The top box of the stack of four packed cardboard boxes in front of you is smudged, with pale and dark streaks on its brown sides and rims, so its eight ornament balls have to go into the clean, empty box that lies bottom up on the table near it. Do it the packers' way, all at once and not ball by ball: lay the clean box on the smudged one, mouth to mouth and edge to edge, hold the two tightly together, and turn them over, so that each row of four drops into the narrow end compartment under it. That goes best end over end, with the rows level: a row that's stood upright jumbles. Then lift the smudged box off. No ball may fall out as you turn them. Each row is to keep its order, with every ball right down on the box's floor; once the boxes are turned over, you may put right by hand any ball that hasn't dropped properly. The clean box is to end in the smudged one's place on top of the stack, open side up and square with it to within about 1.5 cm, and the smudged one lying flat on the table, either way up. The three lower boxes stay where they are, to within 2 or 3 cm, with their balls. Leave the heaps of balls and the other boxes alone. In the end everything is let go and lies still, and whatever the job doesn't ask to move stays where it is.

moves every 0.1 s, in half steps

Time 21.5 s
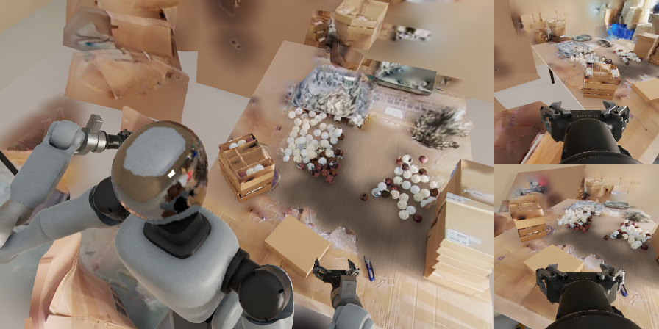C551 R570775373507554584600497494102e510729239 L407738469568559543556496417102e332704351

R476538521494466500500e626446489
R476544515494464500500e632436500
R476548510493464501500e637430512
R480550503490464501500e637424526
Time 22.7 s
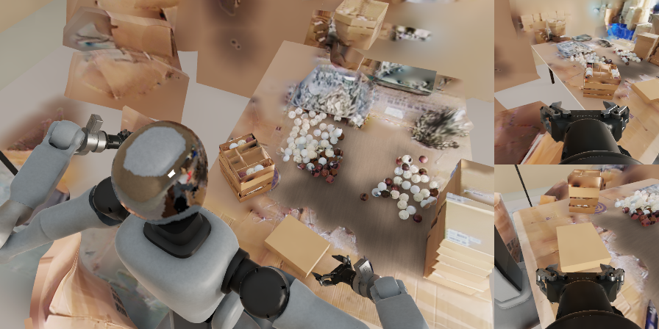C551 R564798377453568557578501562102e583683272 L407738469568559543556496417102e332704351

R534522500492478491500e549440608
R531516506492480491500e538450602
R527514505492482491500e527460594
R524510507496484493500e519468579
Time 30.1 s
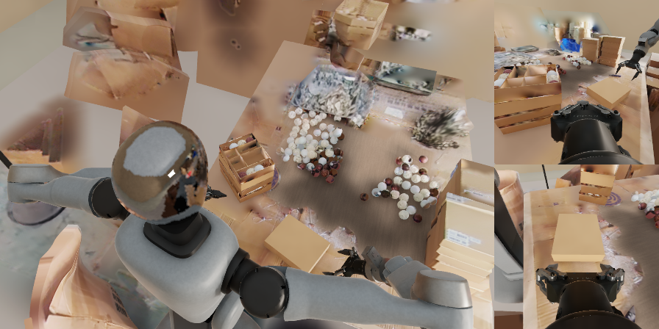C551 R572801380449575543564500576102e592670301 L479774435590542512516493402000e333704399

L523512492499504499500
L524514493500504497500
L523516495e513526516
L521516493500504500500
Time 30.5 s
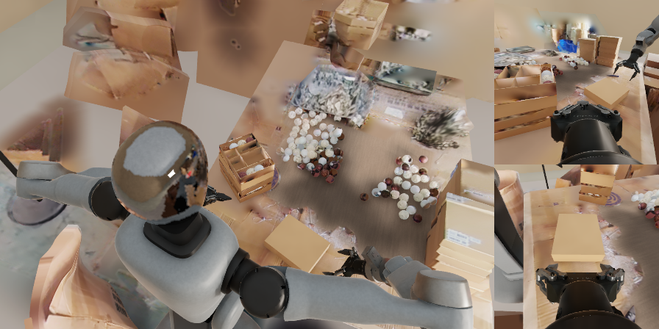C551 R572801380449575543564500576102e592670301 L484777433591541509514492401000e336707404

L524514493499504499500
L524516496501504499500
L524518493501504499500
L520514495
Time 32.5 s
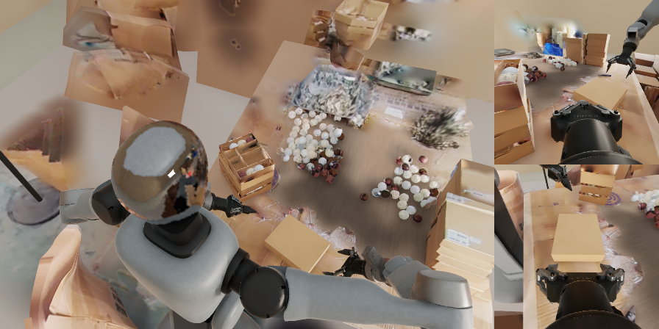C551 R572801380449575543564500576102e592670301 L508791426593536498500493400000e354742401

L520514495500504497500
L518516496
L520512497
L517512495500502500500
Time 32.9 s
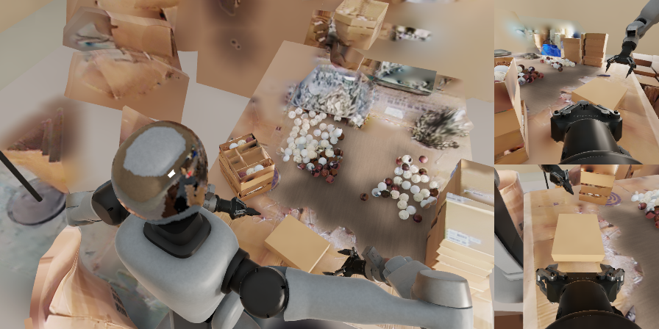C551 R572801380449575543564500576102e592670301 L512793425594535496498494400000e357745401

L516510496500504500500
L514510497
L513510499499502499500
L511510497
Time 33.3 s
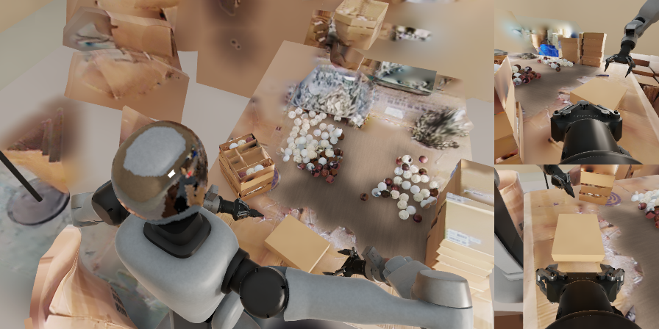C551 R572801380449575543564500576102e592670301 L515795425594534494496493400000e360747402

L510508499
L509506497501502499500
L509506497
L508506500
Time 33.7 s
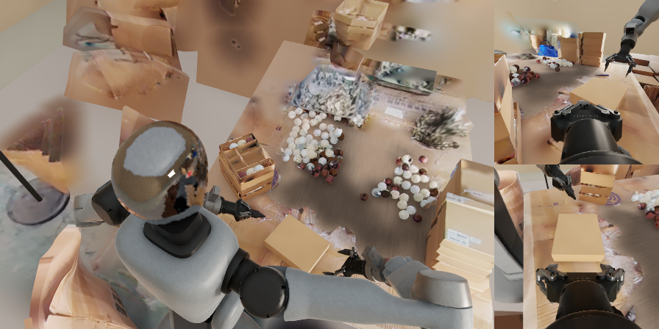C551 R572801380449575543564500576102e592670301 L516796424594534494496494400000e361749402

L509504497
L509506497
L509506497
L507506499500502500500
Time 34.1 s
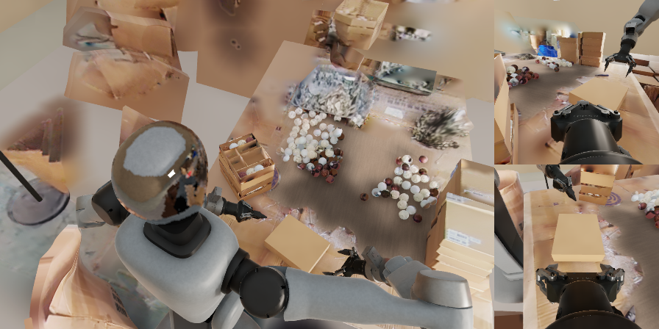C551 R572801380449575543564500576102e592670301 L518797424594533493495494400000e363750402

L507506499
L507506499
L509506497
L510506499499502499500
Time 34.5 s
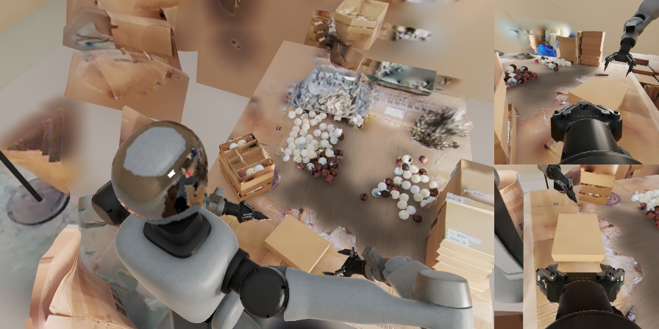C551 R572801380449575543564500576102e592670301 L520798423594533492494494400000e364751402

L507502499
hold
hold
hold
hold
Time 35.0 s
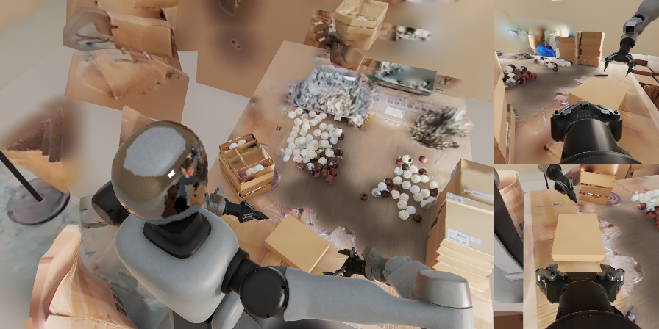C551 R572801380449575543564500576102e592670301 L520798424594533492494493400000e365752402

R496510504500500500468 L506512494
R490520507500500500468 L509522492
R487524510500500500477 L510526490
R489522508500500500494 L511524494
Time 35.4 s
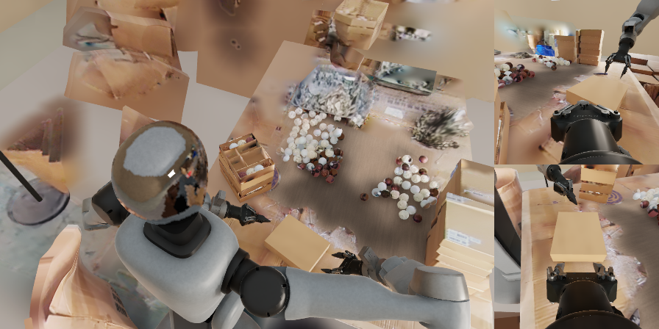C551 R571805381449575543565500576071e593671304 L522802422594533491493493400000e367753401

R489520508 L511522494
R490518507 L509522494
R494510506 L504514499
R494508506 L504512499
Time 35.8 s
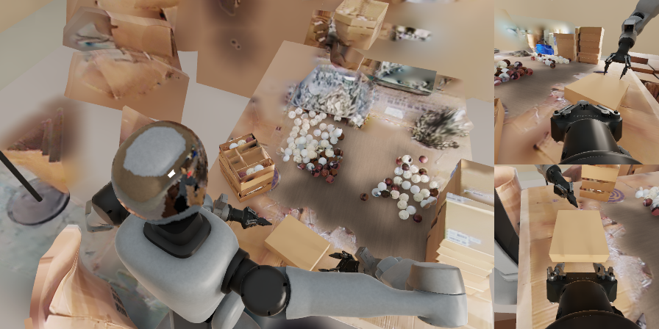C551 R569808382449575543564500576071e594673307 L524805421594533492493493400000e369755401

R494510508e503514500 L507512496
R493512507e503514500 L507514493
R494512506 L507512496
R496510504 L507512499
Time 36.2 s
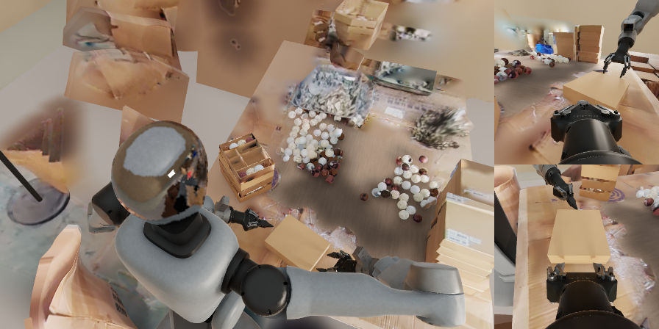C551 R568810383449575543564500576071e594675308 L525807419594533492493493400000e371756400

R494510506 L506510497
R496510504 L504510496
R496508504 L504508499
R497506506 L506506497
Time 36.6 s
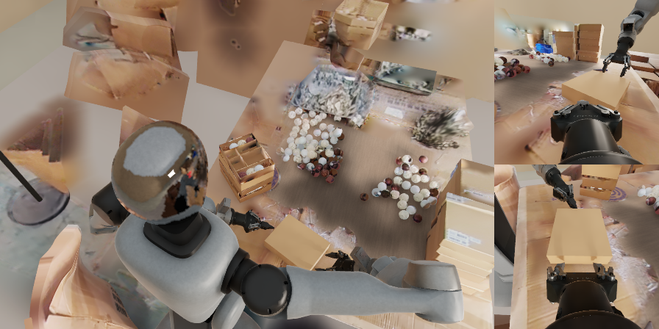C551 R567811384449575543564500577071e594676310 L526809419594533492493493400000e372757399

R496504507 L506506497
R494504506 L506506494
R494504506 L506506497
R496504504 L504502499
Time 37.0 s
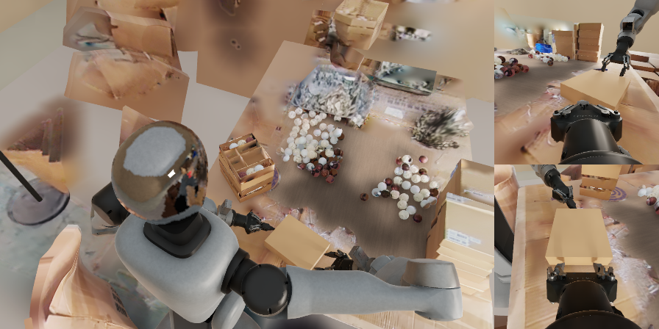C551 R566812385449575543564500577071e594677311 L527810418594533492493493400000e373758399

R496500504e500506492 L503500497
R496498504e500504489 L503498494
R493496504 L503496492
R491496503 L504494490
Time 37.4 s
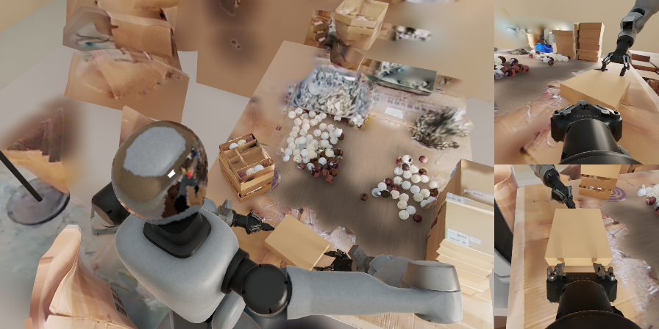C551 R566812385450575543565500576071e594677310 L528810418594533492494493400000e373758399

R490494504 L504494487
R490494504 L504494487
R491494506 L504494487
R491494506 L504494487
R491494506 L504494487
R491494506 L504494487
R491494506 L504494487
R491494506 L504494487
R490494504 L504494487
R490494504 L504494487
R489484506 L504484485
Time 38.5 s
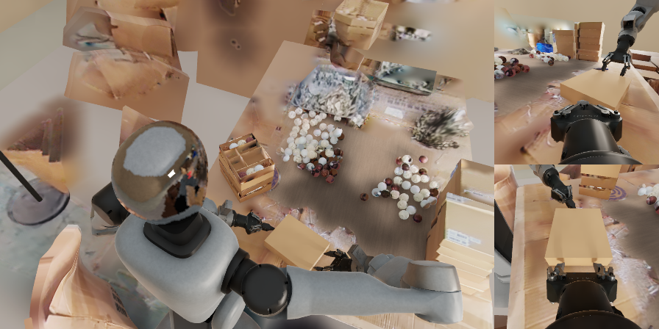C551 R566812385450576543565500576071e594676309 L528810418594534493495494400000e373758399

R489474506 L506472483
R486448511 L503446489
R483428514 L499426493
R473404527 L489400506
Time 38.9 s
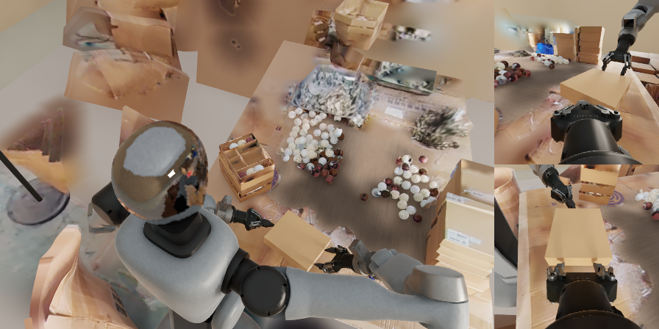C551 R565802386450576542565500576071e593672303 L526801418594534493495493400000e370756400

R464392535 L479388512
R461384541 L474382519e466474508
R458386538 L474384519e470476507
R458384538 L473382521
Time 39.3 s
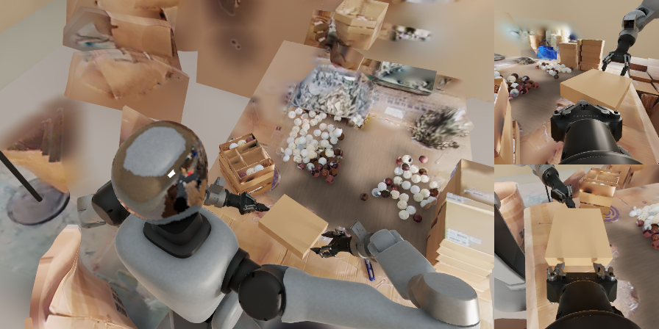C551 R559784391450576542565500576071e590665295 L521782424594534493495493400000e364751402

R458382538 L473380521
R460400539 L474398522503502497500
R460418542504500501500 L474416525
R466448533503502503500 L481446518503504500500
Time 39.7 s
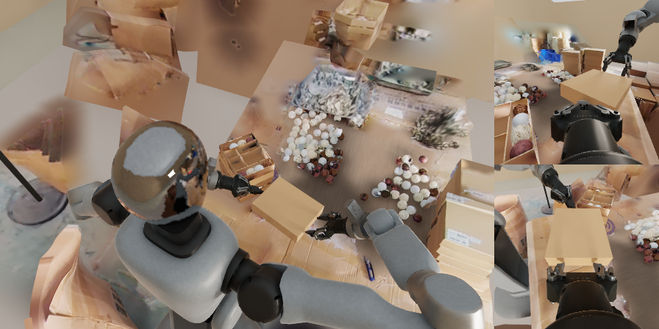C551 R552764399450575543566500575071e587658292 L515762432594534494495494400000e358743408

R474468528 L490468513
R477478522504500501500 L491478508
R476478524504500501500 L490480510e486470522
R473478524503502503500 L490480510e486466525
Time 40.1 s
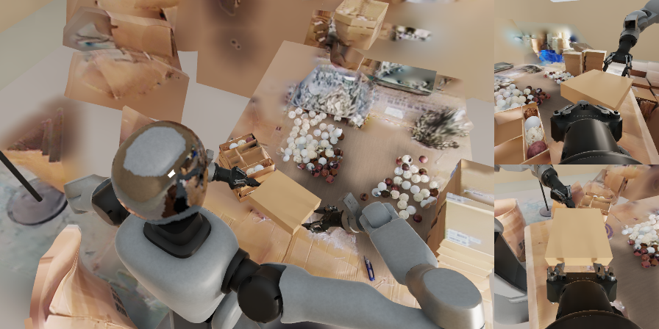C551 R549760403451575545567500574071e587657293 L512758437594534493495495400000e357739411

R480482517 L494488503
R479486518 L494492503500504500500
R476488524503502503500 L493492510
R474488528504502504500 L491490514503502500500
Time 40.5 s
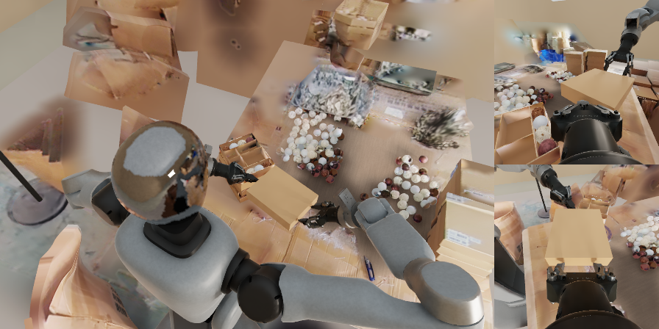C551 R547759407451574546569500573071e587655296 L510757441593535494495496400000e355735414

R473490527504502504500 L490492513e490474518
R474488528 L491490511e490470521
R477488525504502501500 L493494510
R476490524503502503500 L493498510499504501500
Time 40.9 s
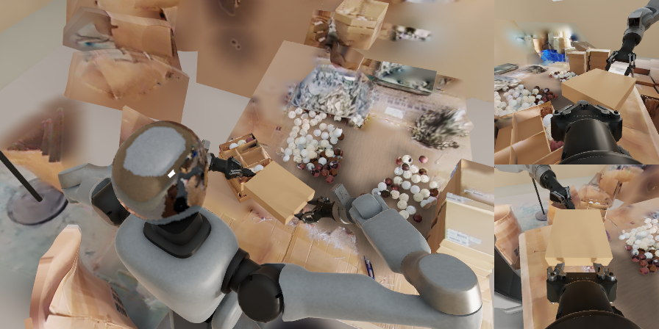C551 R544758411452573548570499572071e588655300 L508756446593536495495498400000e354731417

R474492525503504503500 L491498511
R474492528 L491496514500504500500
R474494528504502504500 L493496513
R474492528504502504500 L493496513501504501500
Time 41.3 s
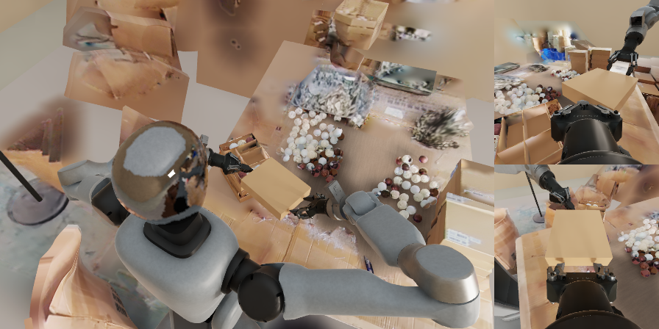C551 R541759415452573550572500569071e588654304 L506756451593537494495498400000e354730418

R474492528506502503500 L493496513e498484513
R476490529504502501500 L493498513
R477492522 L494502506
R477492522504502501500 L494500506500504500500
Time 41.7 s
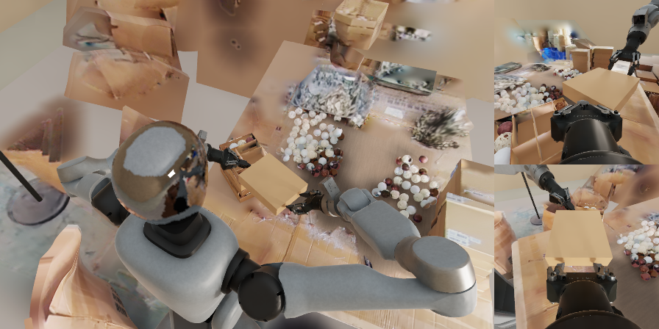C551 R538759420453572551574500568071e589654308 L504756456592538494494499400000e354727420

R476492527504502504500 L494498508
R474492528504502504500 L493498510
R476490529504502501500 L494500511500504500500
R474490528504502501500 L493500513
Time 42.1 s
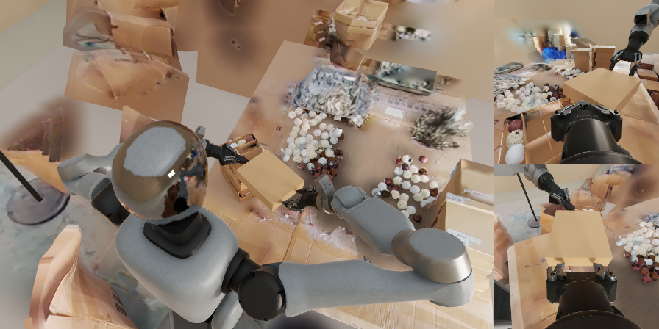C551 R535759424454571554576500565071e589654313 L502756462592539495494500400000e354726422

R473490529506502503500 L491500511501504501500
R474492528504502504500 L493502510
R478490524 L496500504
R478490524504502501500 L496500504
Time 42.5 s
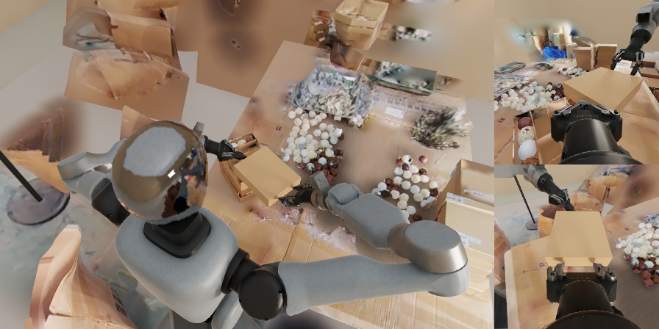C551 R532759429455570555577500563071e589654318 L500756467592539495494501400000e354725423

R477490528504504501500 L494500508500504500500
R473490529 L494502511
R476490529506502503500 L494502511501504501500
R476490529506502503500 L494502511
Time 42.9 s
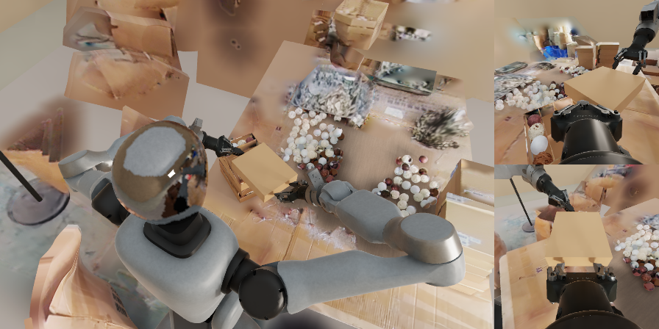C551 R529760433456569557579499561071e589654322 L498757472591540495494503400000e355725424

R474490531506502503500 L494500508
R474488531504502501500 L494502511
R478488524 L496502504500504500500
R480488525506502503500 L497500503
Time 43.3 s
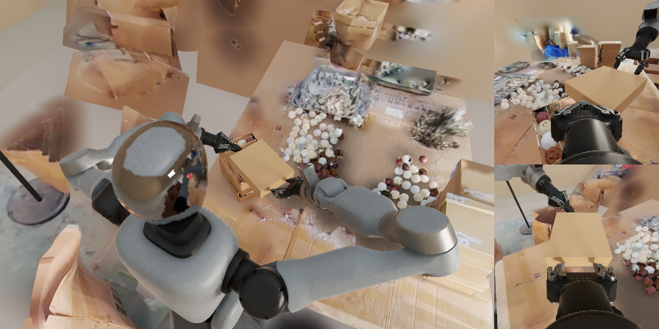C551 R526759438457568559580499559071e588654327 L496757477591541496494504400000e356725425

R477492528506502503500 L497500506500504500500
R474490531506502503500 L496500510
R476488532506502503500 L494502511500504500500
R476488532506502503500 L497502511
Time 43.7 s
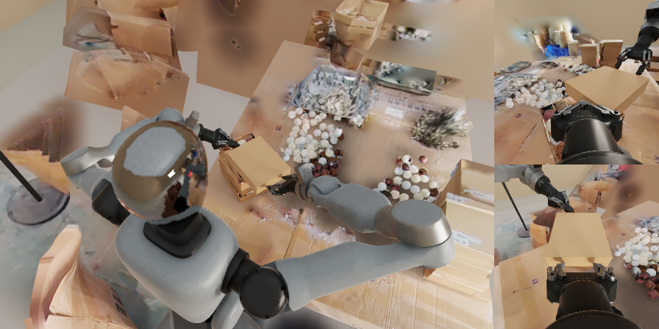C551 R522760442458567561582499557071e588656332 L493757483591542496493505400000e357724427

R476488532504502501500 L497502511500504500500
R476488532504504501500 L497502511
R480488525 L500502503500504500500
R480490525506502503500 L499504501
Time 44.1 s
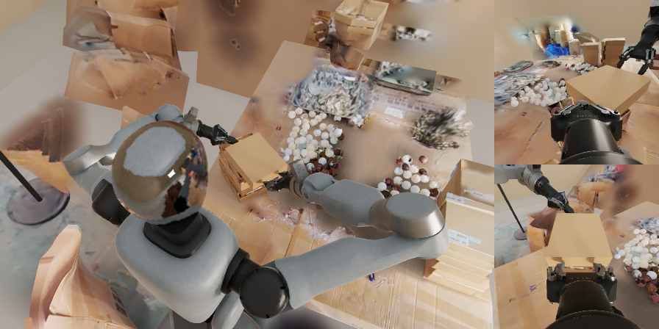C551 R519760447460566563584499555071e587656337 L492757488590543497493506400000e359724429

R477490528506502503500 L497502506500506500500
R476488532506502503500 L498502510
R477486534506502503500 L497502511
R476488532506502503500 L497504511500504500500
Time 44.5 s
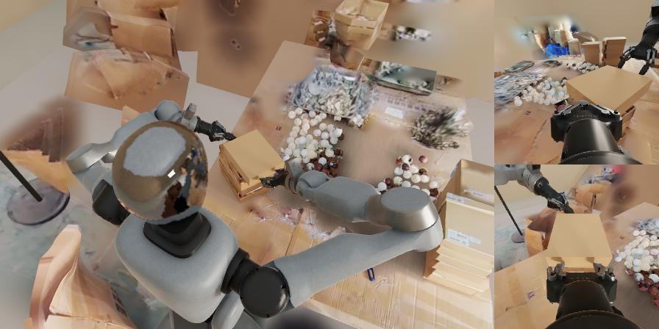C551 R516761451460565565585499553071e586657342 L489757494590543496492507401000e361724430

R476488532506502503500 L498504510
R477488531504502501500 L498504507
R478488527504502501500 L500504506500504500500
R481488524 L501504501
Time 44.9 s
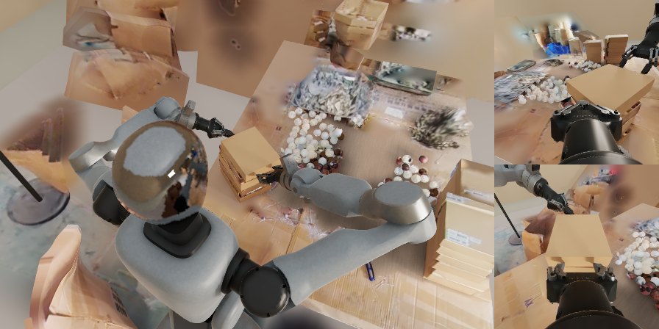C551 R513761456462565566586499551071e584658346 L488758498590544497492508401000e362725432

R483490522504502501500 L503504497e514514503
R483492522 L503506497e513514502
R484490521 L504504496
R486488520506500503500 L504504496500506500500
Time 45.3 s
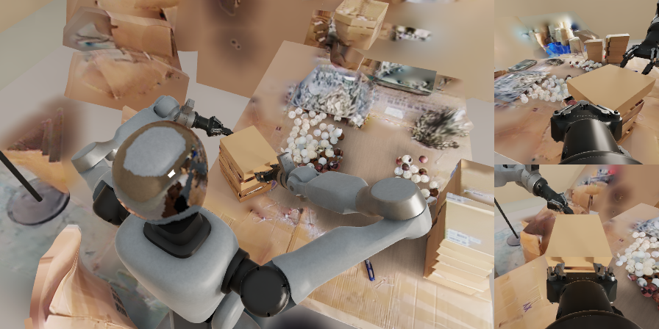C551 R512762458463565566587499550071e584659349 L487759501590544497493508401000e364726432

R486490520506502503500 L506506494
R486492517 L506506492
R486490517 L506506492
R488488517 L506504492
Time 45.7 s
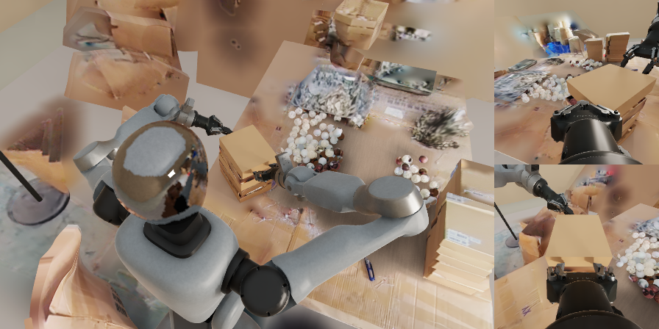C551 R510762460463564567587499549071e583660351 L486759503589545497492509401000e365726433

R488488517 L506504492
R487490515504500501500 L507504490
R487490515 L507506490
R487490515504502501500 L506506492
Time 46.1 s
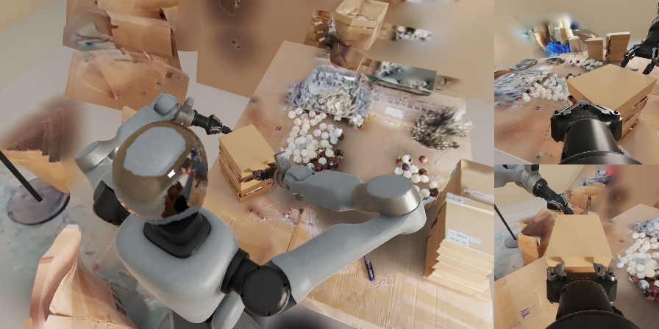C551 R510763461464564568588499548071e582661353 L485760505589545497492509401000e366726434

R487488515 L506504492
R487488515 L506504492
R488488517 L506506492
R487490515 L506506492500506500500
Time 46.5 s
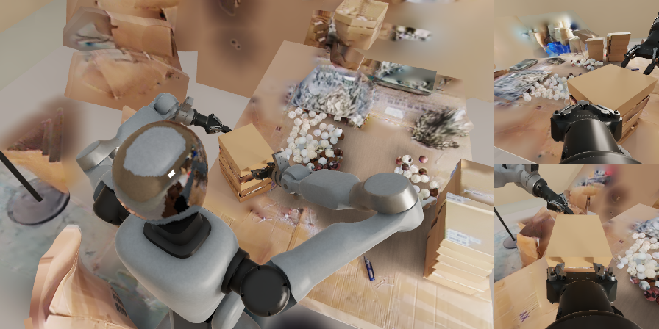C551 R509763462464564568588499547071e582661354 L485760506589545497492509401000e367726435

R489488514 L507504487
R490488513 L509502486
R490486510 L510502485
R491486508 L510502482
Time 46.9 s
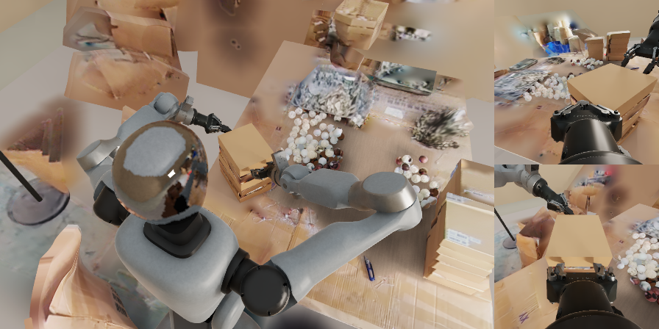C551 R508764463464564568588499547071e581662355 L484761507589545496491510401000e368726435

R491486508 L510502482
R491486508 L510502482
R491486508 L510502482
R491486508 L510502482
R491486508 L510502482
R491492508504500504500 L512512483
R493496510504500504500 L513522485497504500500
R493504510 L513528485
R491508508 L512524483
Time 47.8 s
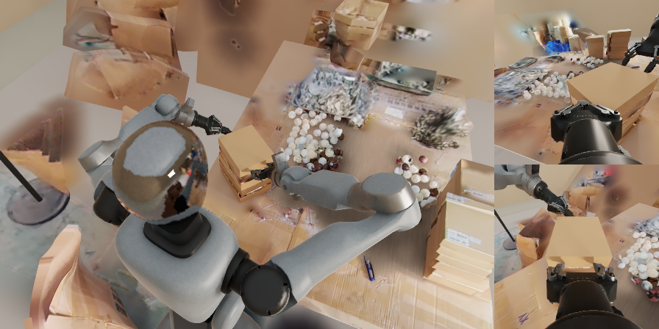C551 R508766464464563569588500547071e582663356 L484764507589545496491509401000e369727435

R496506501 L506514492
R500502494 L499508501
R504506490 L494508511
R504506490 L494506511
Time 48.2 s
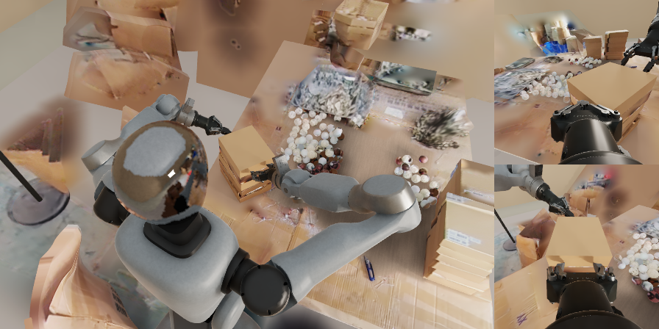C551 R509767463463562569588499547071e582665355 L484765508589545494489508401000e371728436

R504514490 L496512510
R504520490 L497520503
R504530493 L497530500
R503532497 L499532499
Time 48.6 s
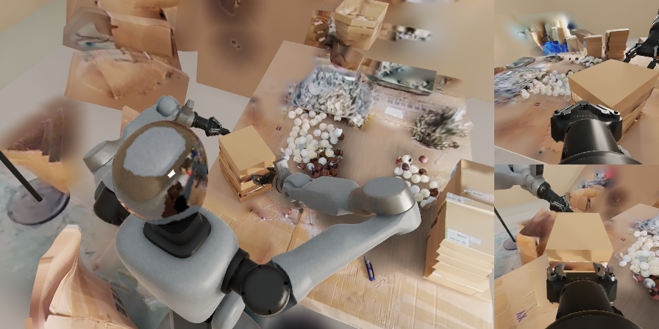C551 R509770462463562569588499548071e583666355 L484768509589545494489509401000e372729436

R501532501 L500534497
R499532501 L500534497
R500532503 L499534499
R501524501 L499526499
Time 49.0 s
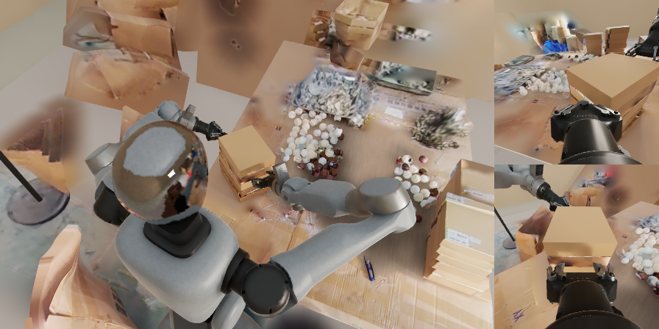C551 R509776462463562569588500548071e582670358 L484774509589545494489509401000e373731436

R498512507 L503514494
R494506511 L506506489
R491496514 L510504482
R490488513 L510502479
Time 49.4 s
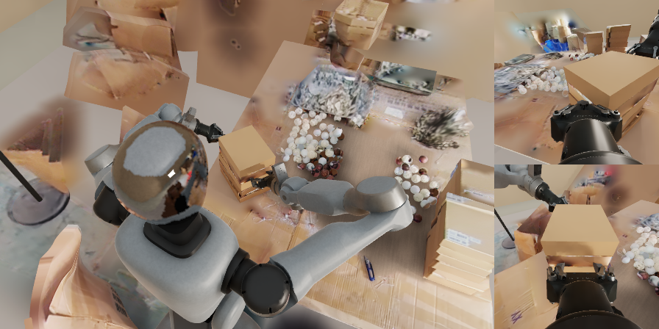C551 R508778463463562569588500547071e581671360 L485776507589545495490508401000e372731435

R489482508 L506496480
R486478505 L503490477
R479478501 L495492474
R470482498 L489494472
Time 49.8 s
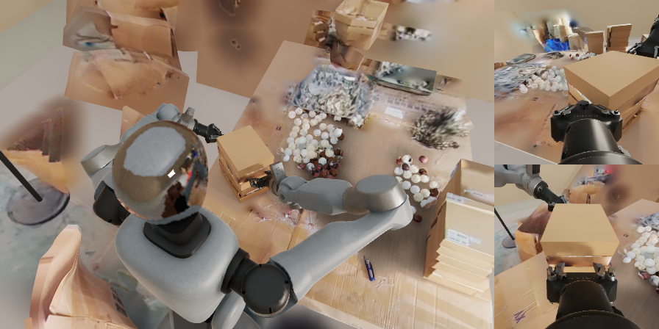C551 R506777462464563568588500547071e581671360 L483776506589546496491509401000e369730433

R466484497 L483498469
R466484497 L483498469
R468486495 L483498469
R466486494 L485498470
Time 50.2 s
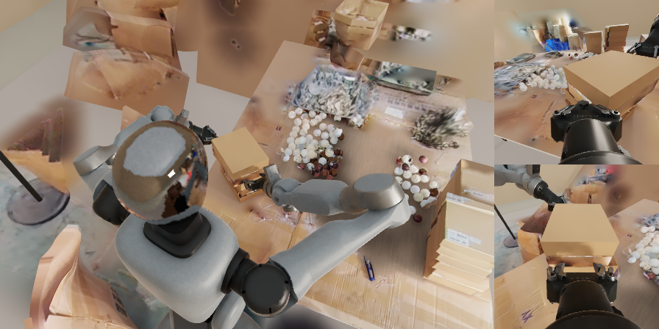C551 R501777459464564568588499547071e580671362 L477776503589546496491509401000e364728431

R466486497 L485498470
R476486501 L495498474
R483490505 L502502479
R487494507 L506506480
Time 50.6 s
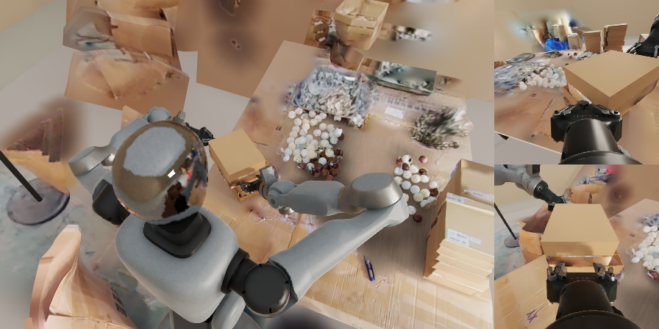C551 R498778458464564568588500547071e579671363 L474776502589546496491509401000e362727429

R493496501 L500504492
R500496497 L496500504
R506500492 L493500513
R504504493 L493500513
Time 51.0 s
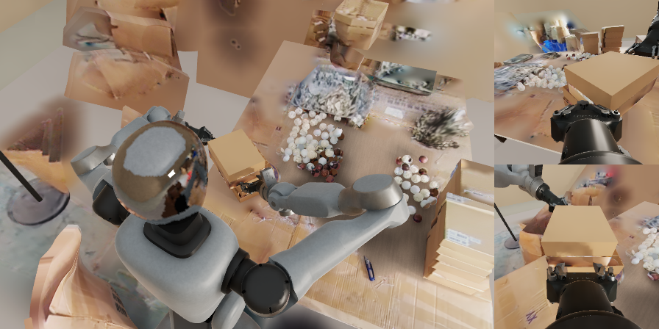C551 R498777457463562569588499547071e580672362 L474776503589545494489508401000e362727430

R504504493 L483500508508496500514
R504498493 L476500501517494500505
R506498494 L470500498521492499500
R504496496 L480496497516496499500
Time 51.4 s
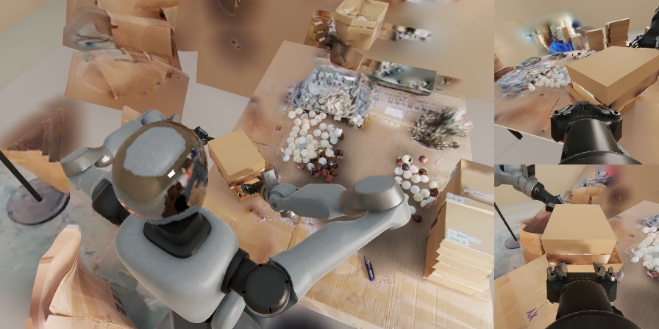C551 R499778456463562569588499547071e581672361 L469777504590544503494519402001e356724426

R504496496 L480498491520494500500
R506496494 L476494495531488498505
R504498496 L483500486521494499506e462478464
R504498496 L489498480521494499507e468480467
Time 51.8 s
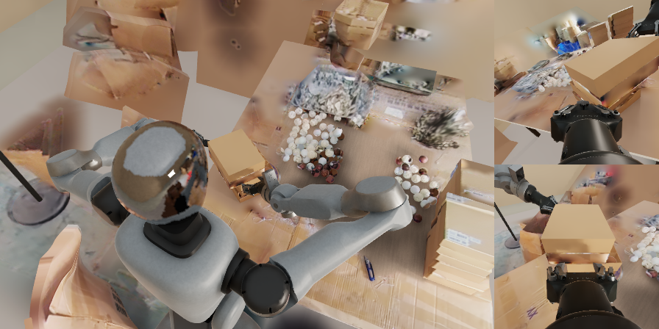C551 R500777456463562569588499547071e581671360 L464776504589542517501536407001e348718419

R504496496 L483490488533488496506
R507496496 L479496479533490499506
R506496494 L483494477531492498500
R506496494 L480494480531490498505
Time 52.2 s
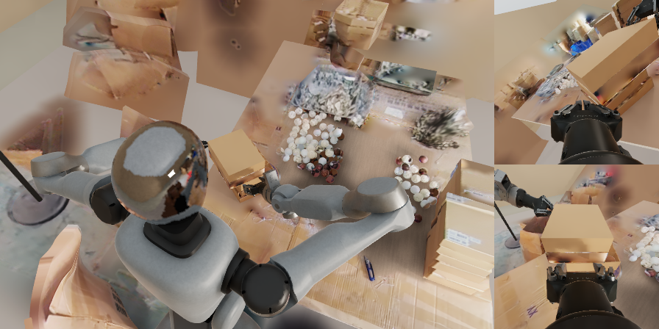C551 R501777455463562569588499547071e582671359 L460775502588535532509555417006e341712413

R506496494 L480496480531488498500
R507496496 L482492481531490498505e482522445
R506498494 L482494481531490495500e488536439
R506498494 L482492484531488495507
